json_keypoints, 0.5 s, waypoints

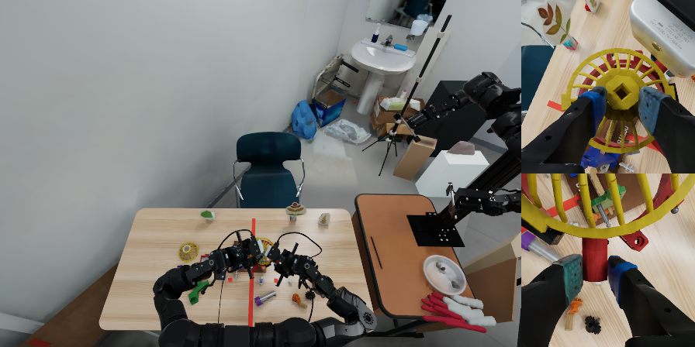R 283 -126 274, 39 38 -84, 86 -48 18, 15. L 299 -61 351, 41 -68 -61, -91 -32 -27, 24. Camera -68 -62 1273, 62 0 -78, -1 -100 -1
{"right": {"points": [236.5, -171.7, 374.3, 267.8, -117.4, 270.5, 298.2, -134.5, 276.8]}, "left": {"points": [249.3, 20.3, 424.3, 278.9, -67.9, 345.4, 318.9, -54.0, 357.2]}}

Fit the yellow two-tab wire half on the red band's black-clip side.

{"right": {"points": [236.5, -171.6, 374.3, 274.5, -121.0, 271.9, 291.7, -130.6, 275.4]}, "left": {"points": [250.2, 22.2, 423.8, 292.9, -61.5, 348.4, 310.9, -54.3, 353.2]}}
